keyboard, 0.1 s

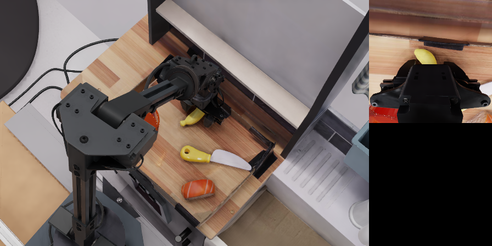R 27 855 340, 0 100 1, 78 1 -63, 41. Camera 869, 0 94 35, 100 0 0

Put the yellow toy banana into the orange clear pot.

> x9
